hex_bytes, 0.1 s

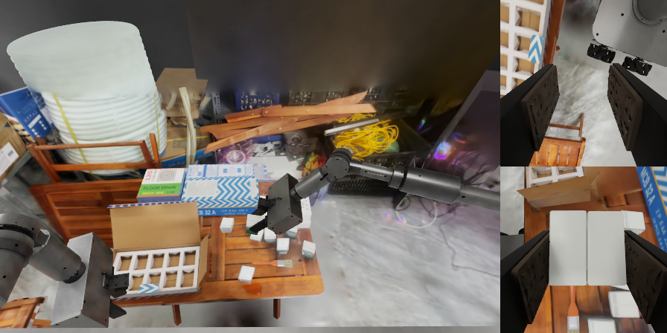R 16 613 412, -63 77 1, 7 4 100, 42. L -285 564 174, 7 100 2, 34 0 -94, 34. Base. Camera 815, 0 68 73, 100 0 0

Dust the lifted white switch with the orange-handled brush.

94E7D89667FA7C78278A880080080080080080091D800800800
